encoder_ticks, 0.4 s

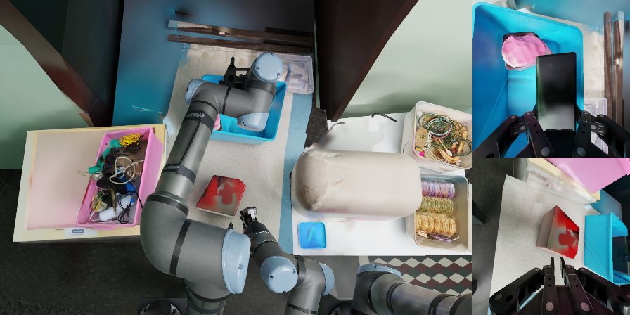R joints -15 -82 -140 -24 66 -25, 344 41 142, 49 25 -83, 86 2 51, 15. L joints -104 -131 -65 -65 100 -99, 753 29 133, 19 13 -97, 98 -9 18, 68. Camera 273 63 1207, 23 0 -97, 1 -100 0
1878,1113,452,1778,2795,1758,15,864,555,1310,1312,3185,922,68

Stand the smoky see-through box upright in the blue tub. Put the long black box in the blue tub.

1878,1113,452,1778,2795,1758,15,861,563,1220,1452,3196,922,28
